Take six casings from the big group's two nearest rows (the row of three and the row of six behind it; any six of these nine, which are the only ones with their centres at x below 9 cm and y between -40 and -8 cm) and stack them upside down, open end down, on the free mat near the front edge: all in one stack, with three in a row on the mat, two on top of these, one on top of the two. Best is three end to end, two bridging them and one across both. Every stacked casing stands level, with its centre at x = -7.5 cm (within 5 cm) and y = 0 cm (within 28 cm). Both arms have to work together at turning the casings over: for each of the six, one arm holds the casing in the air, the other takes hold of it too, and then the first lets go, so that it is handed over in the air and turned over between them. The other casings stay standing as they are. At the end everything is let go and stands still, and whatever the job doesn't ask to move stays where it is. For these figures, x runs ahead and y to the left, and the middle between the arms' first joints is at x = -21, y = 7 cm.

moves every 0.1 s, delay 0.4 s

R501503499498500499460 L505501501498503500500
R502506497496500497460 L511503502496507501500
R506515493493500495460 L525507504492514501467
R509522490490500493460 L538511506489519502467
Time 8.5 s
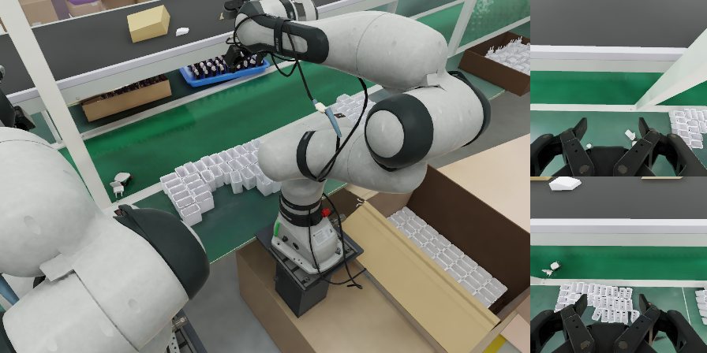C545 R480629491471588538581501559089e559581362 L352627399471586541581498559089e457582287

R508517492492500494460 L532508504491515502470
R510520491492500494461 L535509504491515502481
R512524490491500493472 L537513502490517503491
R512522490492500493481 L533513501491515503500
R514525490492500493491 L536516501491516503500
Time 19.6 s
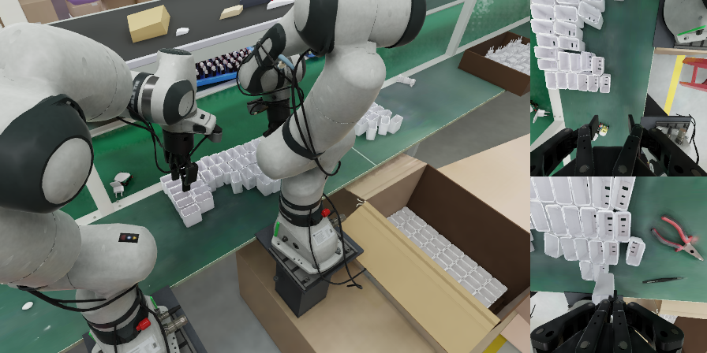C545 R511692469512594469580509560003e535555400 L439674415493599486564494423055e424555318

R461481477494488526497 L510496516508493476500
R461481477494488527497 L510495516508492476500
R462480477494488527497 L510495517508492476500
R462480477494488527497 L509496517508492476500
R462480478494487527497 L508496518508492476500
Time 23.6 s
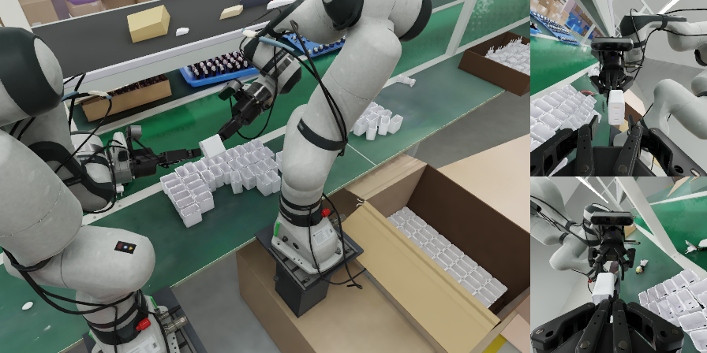C545 R458665445439530426458567562003e548559427 L450663436589516543542433439055e407554340

L512499505
L519498510
L524499512
L521501511
L515504509
L507506507499500503500
L502506505499500503500
L499506503499499503460
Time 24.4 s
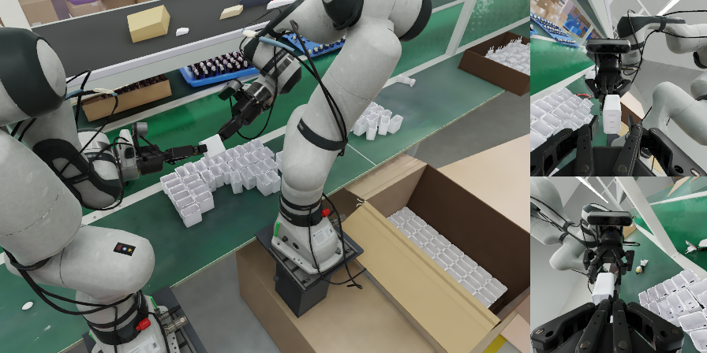C545 R458665445439530426458567562003e548559427 L455661438589513543540432438055e408554341

L499506501499499503460
L498506500499499503460
L498505499499499503460
L500503498500500502467
L500503498500500502467
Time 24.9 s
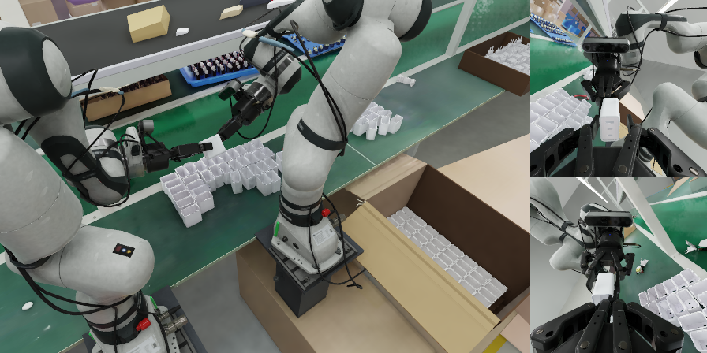C545 R458665445439530426458567562003e548559427 L458661440590513542539432438052e408554343

R501500502500500500515 L500503498500500502467
R503500503500500500515 L500503498
R510500508500500500513 L500503498
R517500514 L500503498
R527499520 L499502498
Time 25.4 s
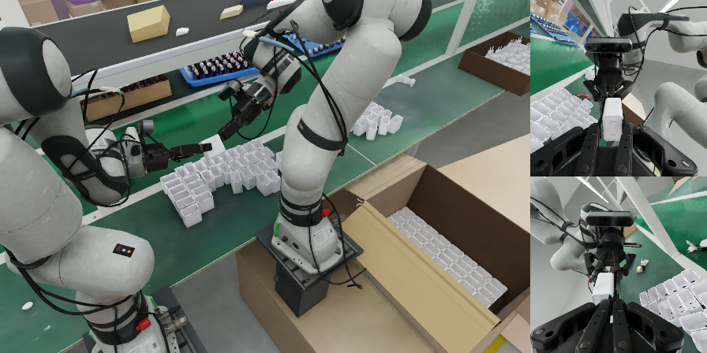C545 R458665445440530426458567561003e548559427 L458662440589514543541433438032e408554343

R534498523 L499501499
R537498522501500494500 L498502498498502505490
R537498521502502488500 L497503498497503510490
R536497518502505482500 L497504496496506516490
R534494516501507478500 L496502496494507519490
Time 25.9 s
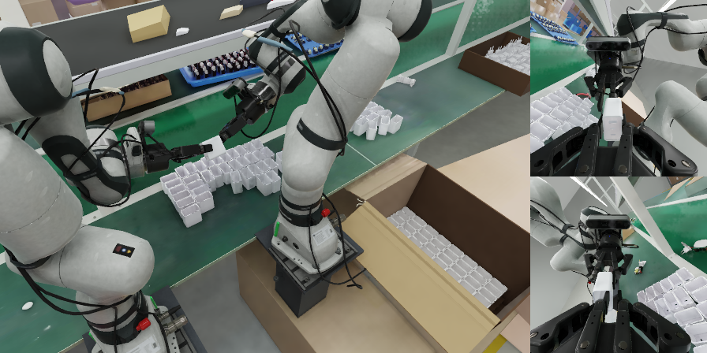C545 R461665449437529428459567562018e548559426 L458663440589516543541433438032e409554342

R532492514502509476500 L496504495493508521490
R530490515503511475500 L496506493493508522490
R529492515504513474500 L496511491493508522490
R528494514504514474500 L496515489493508522490
R528500514505514474500 L497519487492507522490
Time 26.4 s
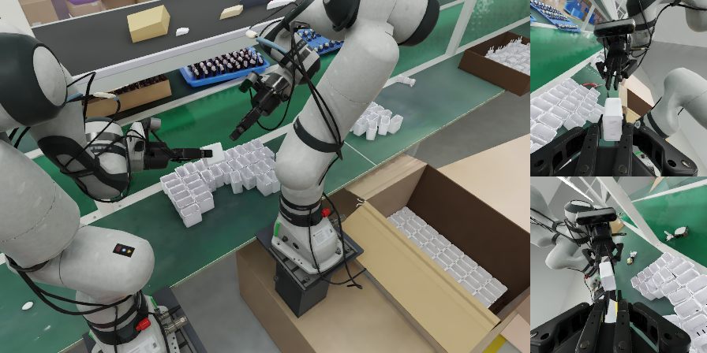C545 R473666456438539432474571566018e549559420 L457667439587533536549439438032e409553338

R528505514505514474500 L499522486492507522490
R528511515505514474500 L500523484492507523490
R529516516505514473500 L501524482492508523490
R531522517505514473500 L502524481492508523490
R532525519505514473500 L503524479492507523490
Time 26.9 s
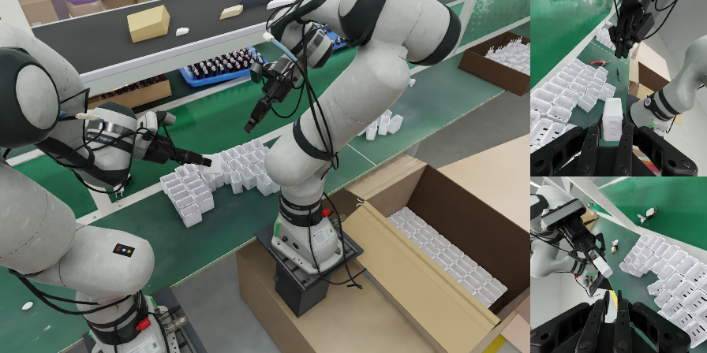C545 R483664462443559442505572569018e553560406 L455673435576560524559451436032e410553331

R533530520504515473500 L503525478492507523490
R534533522504514473500 L502526477492507523490
R527527516503510479500 L501520483494504516490
R526529517503509479500 L499521484494504515490
R528533519503510478500 L498523484493504516490
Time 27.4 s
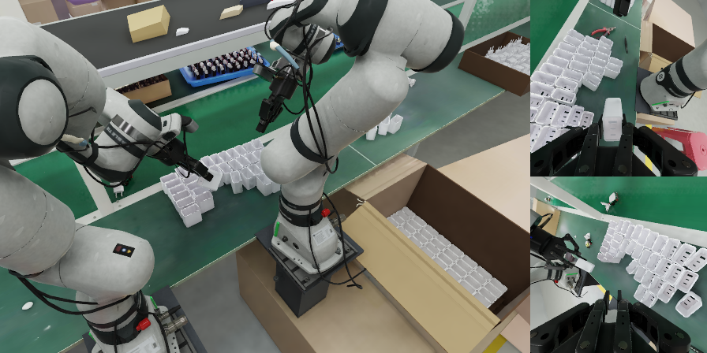C545 R493670469455576454536563569018e551560399 L455682429556582511565465432032e414553330

R526530518503509480500 L497521485493504515490
R527534519502509480500 L498522486493504516490
R528537520502510479500 L498523486493504516490
R527536519502509480500 L498521487494503515490
R526537518502509479500 L499522488494504516490
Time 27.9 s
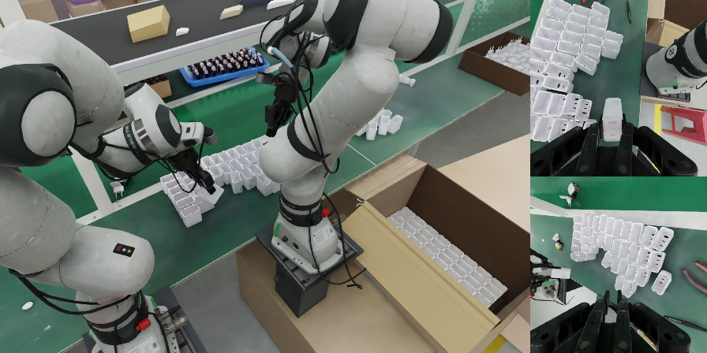C545 R501680475468587462558550564018e546557402 L456689423536593502566476429032e417553330

R524535517503509479500 L500521489494504516490
R522532516503508480500 L500520490494503515490
R517523512502506484500 L501515494494502511490
R515520510502506485500 L500515495494501510490
R514517510503506486500 L499514495494502510490
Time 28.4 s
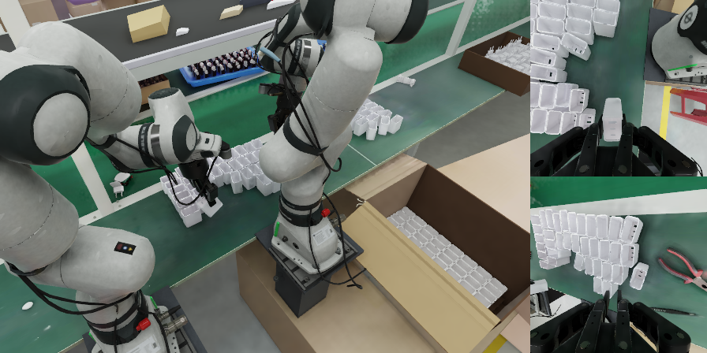C545 R508692481481592466574536557017e537555411 L456695417516599496565486425032e421553333

R513515511503505486500 L499514494494502510490
R511513510503505487500 L500513494494501510490
R510511509503504488500 L499511494493501509490
R509508509503504490500 L498509495494500508490
R508507509503505487500 L497509496493501510490
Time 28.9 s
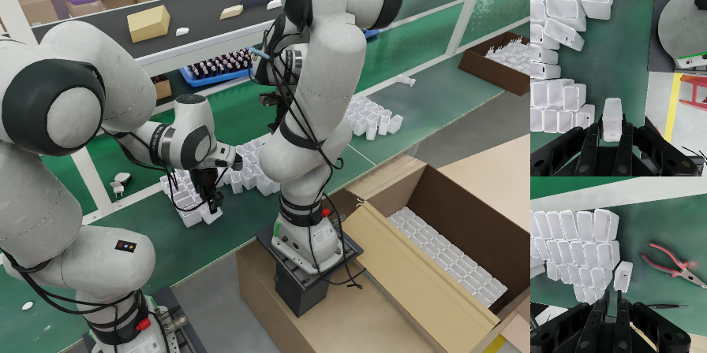C545 R512701484493595468583523551017e529554420 L456700415501600493562494422032e423553339

R508507509503507484500 L496509495492502514490
R508507510504507483500 L497510495492503516490
R506505510504505487500 L498508497493502512490
R505503510503503491500 L498507499495500507490
R504500510503502494500 L496504499495499504490
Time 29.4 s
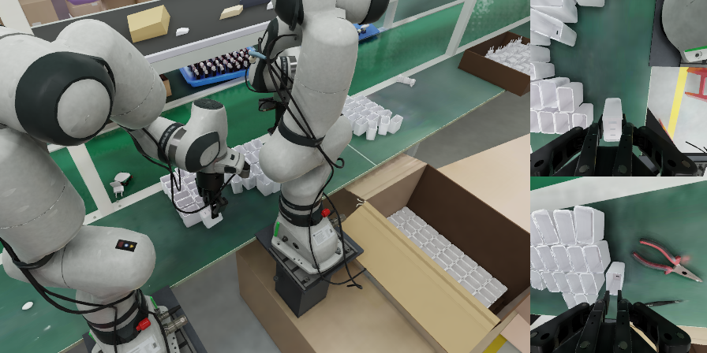C545 R514705484502595469587513547017e525554424 L456703413491599490560498420032e425554344

R504499510503501495500 L494502499496499504490
R504498510503501495500 L493501499497499504490
R503498509503500496500 L494501499497499504490
R502498507502500497500 L495501499497499503490
R501499504 L497501500
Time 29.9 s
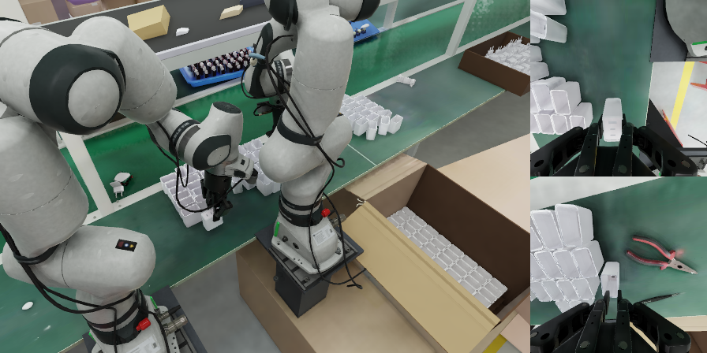C545 R515707485509595469591505542017e522554427 L457705412482598487558500418032e426555350

R501500502
hold
hold
hold
hold
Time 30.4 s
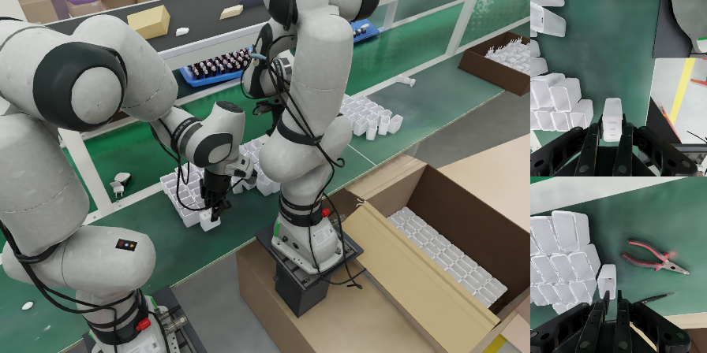C545 R515706487513595472591500542017e522554427 L456705412479597485559500419032e426555351

hold
R500501500500499500500 L502504500
R500503500500497500500 L505508501
R499509500 L505516501
R500515499 L506524501
R500519498 L507526501
R499522497 L507526501
R498521496 L507521502
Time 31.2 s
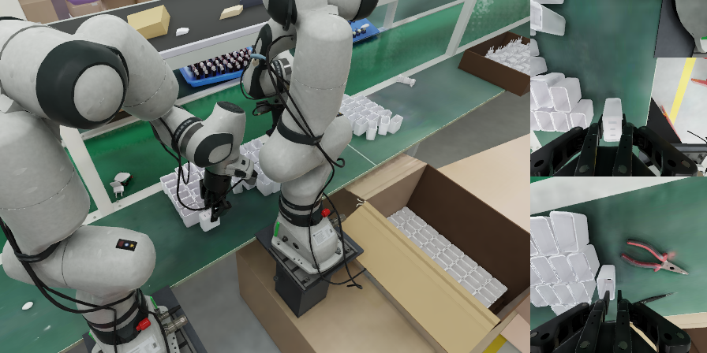C545 R516707487514595472590500543017e521555428 L455706412478596484559500419032e426556353

R496519496499499503500 L506516503
R496514496499499503500 L506510503
R495510496499500503500 L506506503
R495506496499500503500 L506503502
R494503497499500504500 L506503502
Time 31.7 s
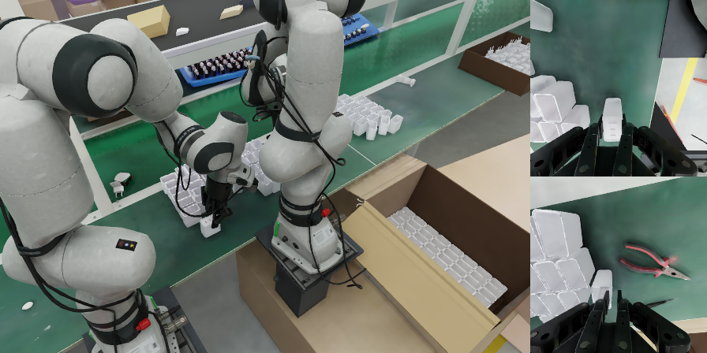C545 R517713488516595473590497544017e517556433 L456713412477596483559500419032e426558361

R494502497499500504500 L504502501
R494501497499500504500 L502502499
R495500497499499503482 L501501498500500499524
R496499498499499503482 L500500498500500500524
R499493497499500502485 L499493498500500500524
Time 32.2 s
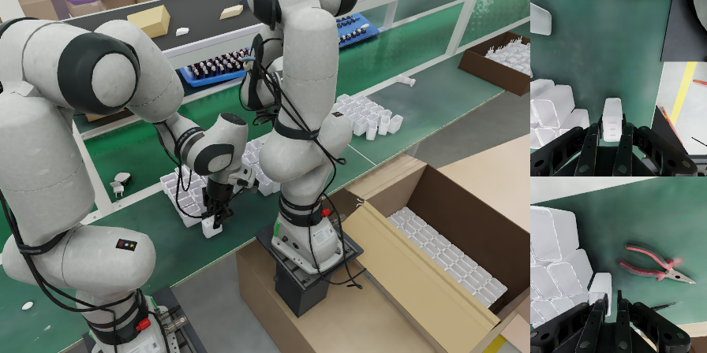C545 R517716487517595473590497544017e514557436 L456715413478596484559500419032e426559363

R501486497500500501495 L499487498500500500516
R503473497 L499476498500500500506
R504460496 L499465498
R505448495 L497458498500499496500
R505440496 L496455499501498492500
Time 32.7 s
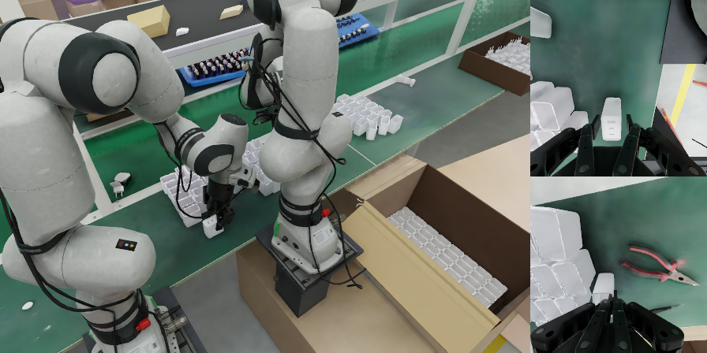C545 R516716487514595472590499544003e514557436 L457715413479596484559499419050e427559363

R504440495500501502497 L492458501503496486500
R502443494500500504497 L487462503504495482500
R497451490499496510497 L484467507506494479500
R493457486498492515497 L485470510507493477500
R486465480498489520497 L486472511508493477500
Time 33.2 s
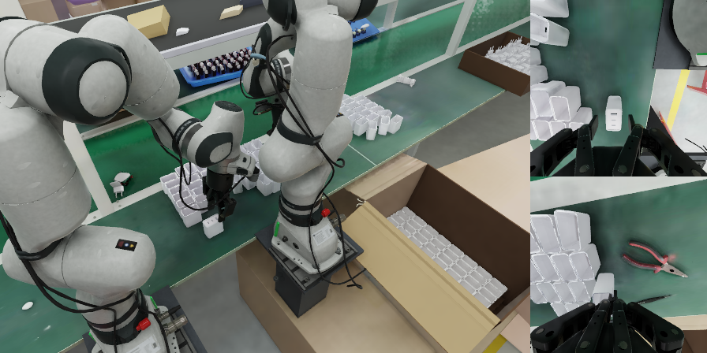C545 R515704487513595472589501546003e522554426 L459706415486598485561497421056e426556354

R477471475497489524497 L489473511508493476500
R469476469496488526497 L492473511508493476500
R464479466496488527497 L495473511508493476500
R461481464496487527497 L496473511509493476500
R460481464496487527497 L497473511509494476500
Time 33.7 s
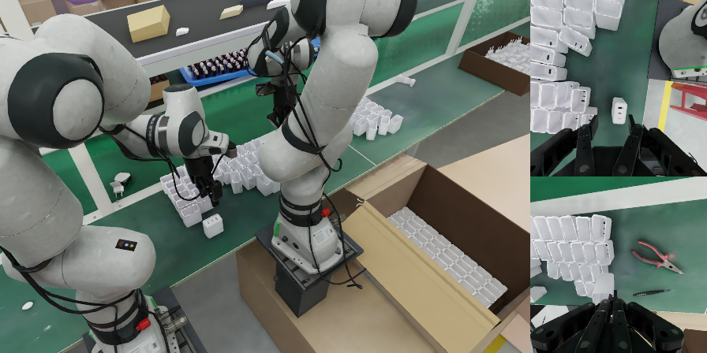C545 R512689486501596471584515552003e535554411 L455696420514599491567484428056e422553339

R459481464496487527497 L498472511508494475500
R459480465496487527497 L500471510508494474500
R459480465496487527497 L502470510508494473500
R460480465495486528497 L503469511508494473500
R460480466495486528497 L504469510508493473500
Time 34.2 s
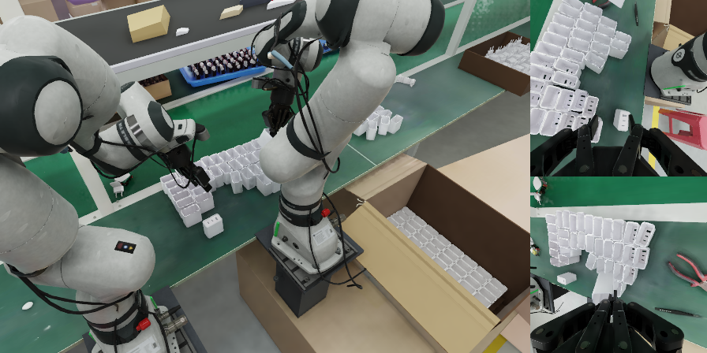C545 R500684477476591466566541563003e544557403 L451688426542591504569471433056e417553332

R461480466495486527497 L504468511508493473500
R461480466495486527497 L505467511509493473500
R461480466495486527497 L504467510510493474500
R461479466495486527497 L504467510510492474500
R462479466495486527497 L503468509510492474500
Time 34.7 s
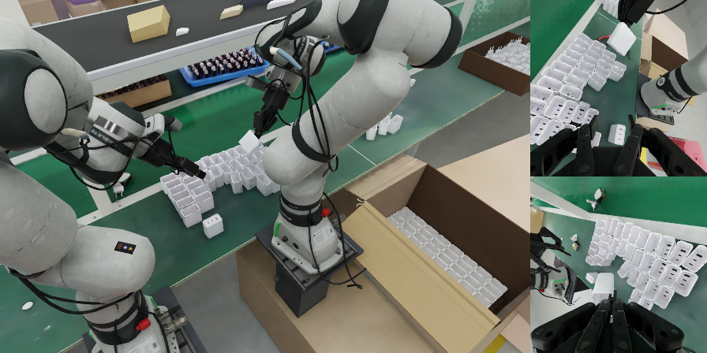C545 R486678467455578457539561569003e553560402 L449680431566573517565455438056e412553331

R464480467495487526497 L503471508509492474500
R467481469495488524497 L502475508509492476500
R474483474495490520497 L501480507508493481500
R478484477496491518497 L501484507507494484500
R482485480496492516497 L501486507507495486500
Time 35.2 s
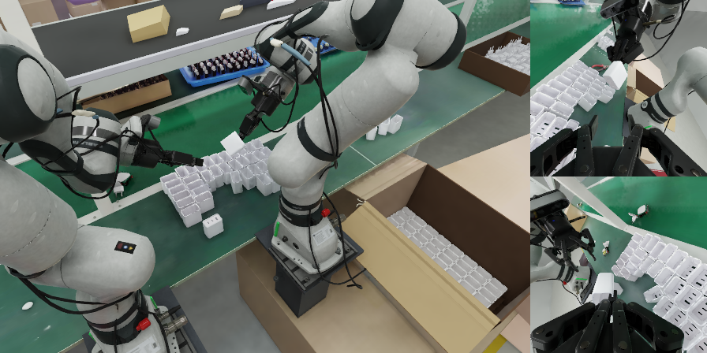C545 R472673457441560446506570571003e559562408 L450670434583548529555442440056e409553331

R485486482496492514497 L500487507507495487500
R487487484496493512497 L499489507506495488500
R489488486496494510497 L498490506506496490500
R492488489496495509497 L498490506506496492500
R493488490496494511497e499502519 L498490507505497494500
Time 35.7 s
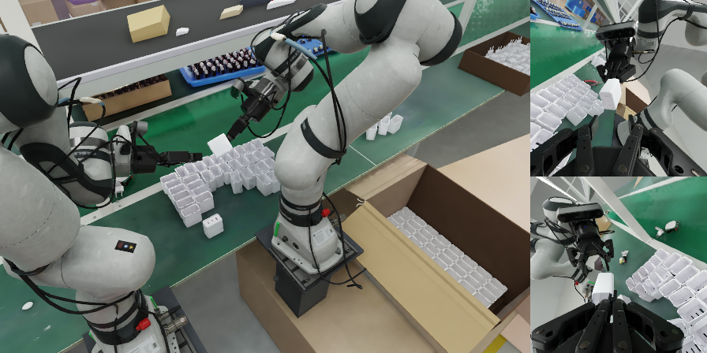C545 R464670451436546438485571569003e561564415 L451666434588529537547435440056e407553335

R493487491496492514497e497502526 L499490506505497495500
R493488491496491516497 L499490506505498496500
R496492494496492512497 L498490506505498497500
R498495496496494507497 L498492505503498498500
R501495497497496503497 L499495504
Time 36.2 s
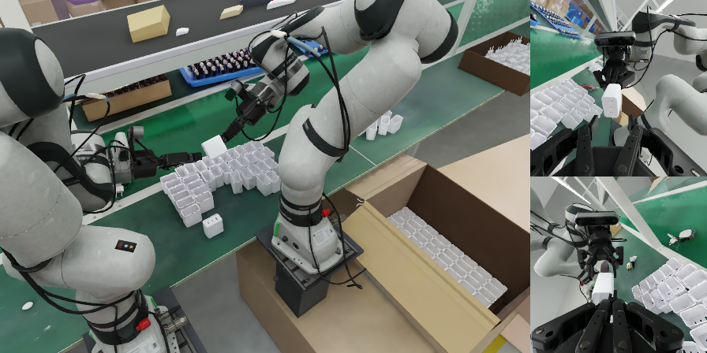C545 R459668447435537434471569567003e562565421 L451666434589520540542432440056e407553340

R502495497497497502497 L501497502
R503495497498497502497 L502499500
R502495497497497501497
R502497498498498501497
R501498499
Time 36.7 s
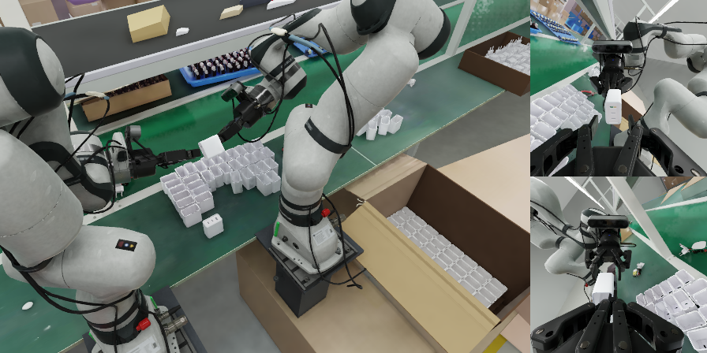C545 R457666446435529430461566564003e562566428 L450663436589516543542433439056e407553340

hold
hold
hold
hold
hold
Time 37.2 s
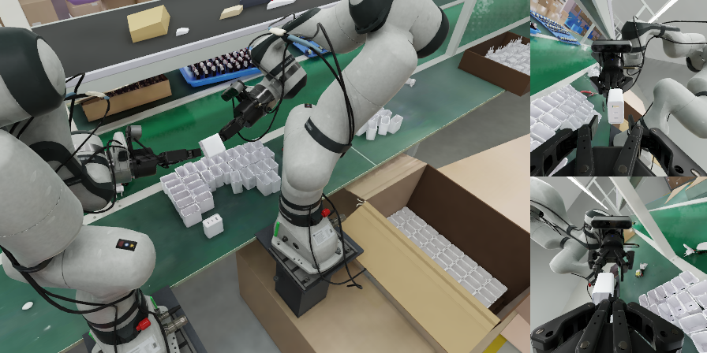C545 R458665445436526428458567562003e561566428 L450663436589516543542433439056e407553340

L506499504
L512498507
L519497511
L523498514
L520500513
L516501512
L509503509
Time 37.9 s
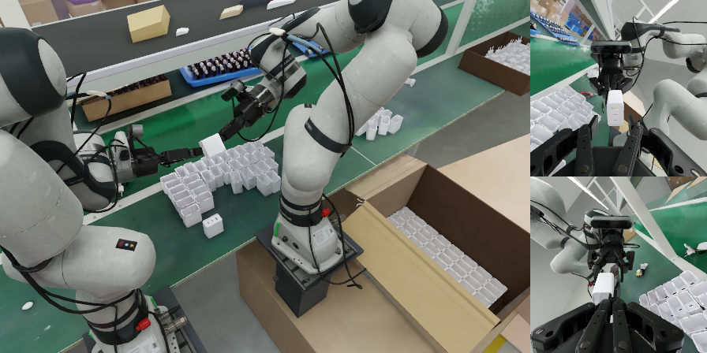C545 R458665445436526428458567561003e561566429 L451663437589515543541433439056e408553340

L504504507
L501505505499500502460
L500505504499500502460
L499505503499500502460
Re495497500 L499504502499501501460
